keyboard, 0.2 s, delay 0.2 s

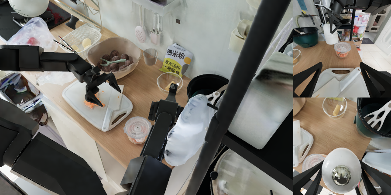R 82 792 548, 9 88 46, 97 3 -24, 85. L -151 809 656, 71 26 -65, -67 0 -74, 99. Camera 940, 0 78 63, 100 0 0

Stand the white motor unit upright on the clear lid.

R> a28 s2 x25
